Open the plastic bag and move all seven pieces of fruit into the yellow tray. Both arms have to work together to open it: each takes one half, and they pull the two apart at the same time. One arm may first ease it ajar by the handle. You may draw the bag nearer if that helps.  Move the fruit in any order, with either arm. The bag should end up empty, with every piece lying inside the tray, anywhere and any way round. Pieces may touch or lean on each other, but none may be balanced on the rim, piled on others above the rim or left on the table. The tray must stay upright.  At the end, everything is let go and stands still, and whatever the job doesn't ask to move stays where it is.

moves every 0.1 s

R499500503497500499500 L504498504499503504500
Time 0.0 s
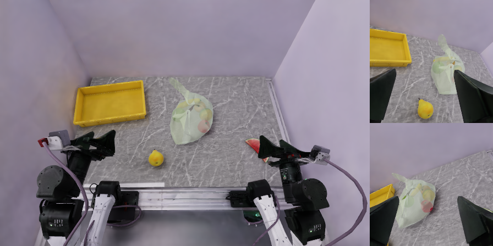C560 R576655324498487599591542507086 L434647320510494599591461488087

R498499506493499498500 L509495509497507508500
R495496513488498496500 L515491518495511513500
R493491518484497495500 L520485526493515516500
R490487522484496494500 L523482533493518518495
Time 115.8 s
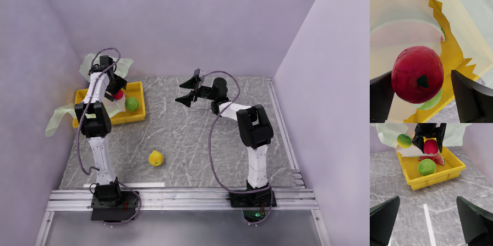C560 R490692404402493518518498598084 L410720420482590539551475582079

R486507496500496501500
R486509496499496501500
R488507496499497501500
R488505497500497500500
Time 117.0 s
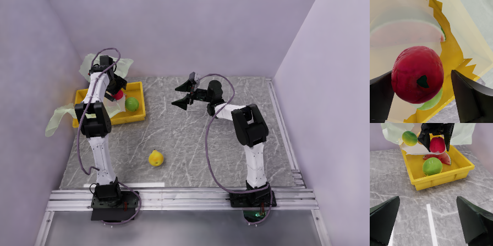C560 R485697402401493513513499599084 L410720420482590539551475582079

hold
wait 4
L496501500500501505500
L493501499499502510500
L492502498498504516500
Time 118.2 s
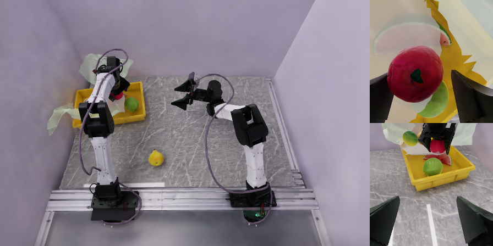C560 R484697402401493513513499599084 L410721420467586538560488579079

L496506495497504513500
L496505495498503508496
L496504495498502505500
L496504495498501504500
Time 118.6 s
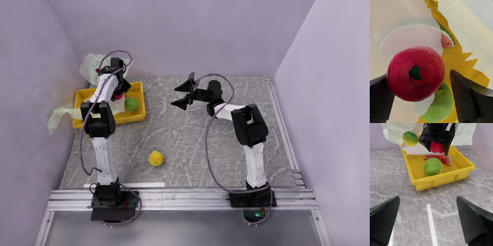C560 R484697402401493513513499599084 L409722419461584537562494578075

L497503496
L497503496
L497503496
L498503496499501502493
L498503496499501502493
L498503497499501502486
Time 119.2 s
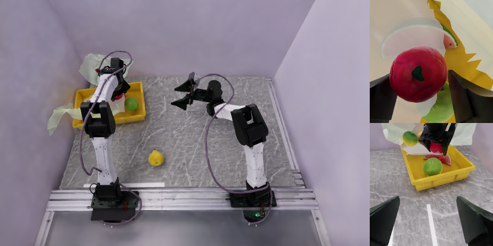C560 R484697402401493513513499599084 L409722419460584537563496578068

L500502498500500501486
L500502499500500500486
L500502499500500500486
L500502499500500500493
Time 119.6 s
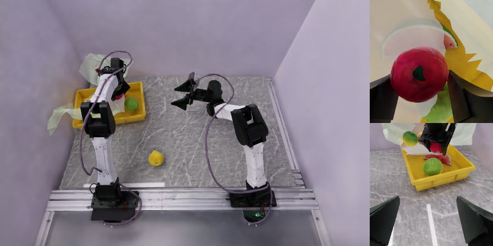C560 R484697402401493513513499599084 L408722419460584537563496578065

L500502498500500500493
L500499497499500500493
L500495495
L500490495
L500485496
L500481498
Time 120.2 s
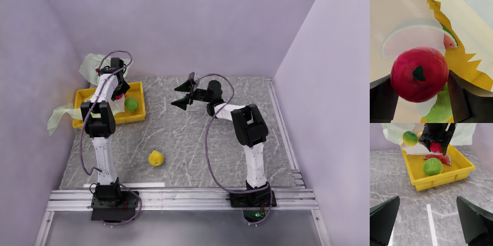C560 R484697402401493513513499599084 L409722418460584536563497578065

L500476500501500500490
L500477500
L500478501504500500490
L500478502505500501490
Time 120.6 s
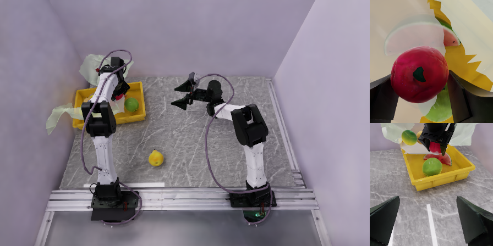C560 R484697402401493513513499599084 L409722417460586533563499578064

L499478503505500501490
L499478503505500501490
L499478503505501501490
L499478504505501501490
L499478504505501501490
L499479503505500501490
L499479505506500501490
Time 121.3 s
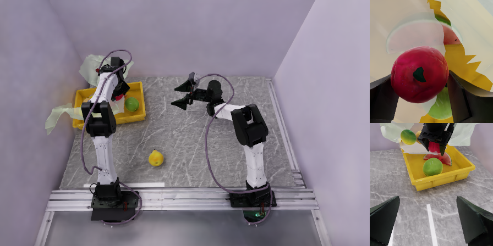C560 R484697402401493513513499599084 L409721416460586532563500578064

L499480506506500501490
L499482507506500501490
L499486507505500501490
L499493505503500501490
